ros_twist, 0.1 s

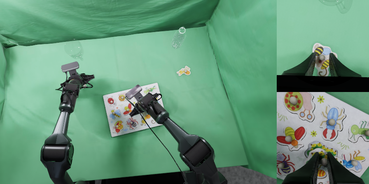R 372 -38 43, 8 6 -99, 54 -84 -1, 11. L 544 269 38, 41 9 -91, 20 -98 -1, 28. Camera 251 -7 1037, 19 -2 -98, -10 -100 0

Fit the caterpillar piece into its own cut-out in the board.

right_twist: {linear: {x: -0.007, y: 0.001, z: -0.026}, angular: {x: 0.00, y: 0.00, z: 0.00}}
right_gripper: {position: 0.000}
left_twist: {linear: {x: 0.000, y: 0.000, z: 0.000}, angular: {x: 0.00, y: 0.00, z: 0.00}}
left_gripper: {position: 0.028}
